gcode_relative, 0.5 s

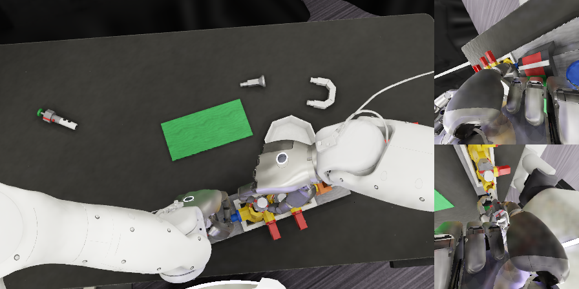R 318 -85 177, -29 18 -94, -52 -85 0, 25, tips -48 -82 198, -46 -115 197, -28 -76 99, -8 -78 92, 10 -84 81. L 302 -28 75, -30 -43 -85, 88 22 -42, 0, tips -36 96 191, -36 101 191, -19 77 101, 2 79 94, 19 86 84. Camera 241 7 956, 25 -2 -97, -10 -100 0

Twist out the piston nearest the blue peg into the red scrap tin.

T1 G91 G1 X0.0 Y0.0 Z0.0 A0.0 B0.0 C0.0 S0.0
T2 G91 G1 X-0.3 Y1.1 Z39.1 A0.0 B0.2 C-0.6 S38.0
T2 M100 (thumb) -9.4 -17.6 8.8
T2 M100 (index) -6.4 18.7 8.5
